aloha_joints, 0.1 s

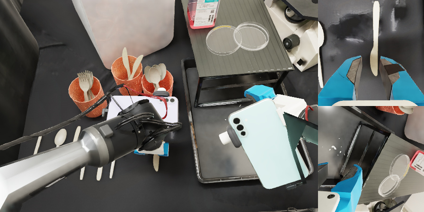R joints 10 48 -48 0 58 31, 261 -234 195, 62 10 -78, 70 37 60, 45. L joints -54 95 -66 9 59 84, 215 12 43, 17 -3 -98, -15 -99 0, 30. Camera 3 -7 715, 46 -1 -89, -7 -100 -3
[-0.950, 1.655, -1.148, 0.151, 1.037, 1.464, 0.21, 0.171, 0.831, -0.837, 0.000, 1.014, 0.537, 0.32]

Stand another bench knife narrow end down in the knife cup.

[-0.941, 1.654, -1.154, 0.132, 1.025, 1.480, 0.21, 0.171, 0.831, -0.837, 0.000, 1.014, 0.537, 0.32]
